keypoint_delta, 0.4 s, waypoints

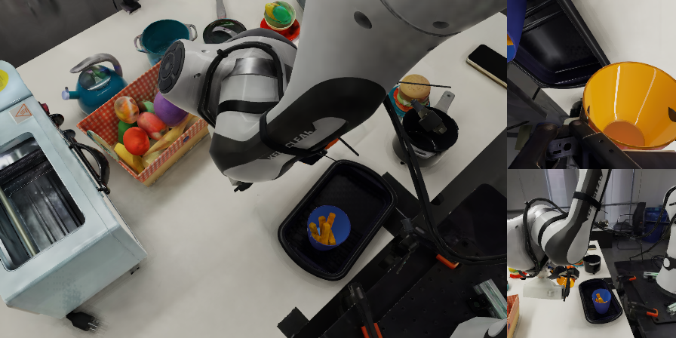R 109 638 389, 63 76 16, -37 11 92, 72. Camera 766, 0 89 45, 100 1 0

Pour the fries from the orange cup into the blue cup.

R486528619435541558444524473
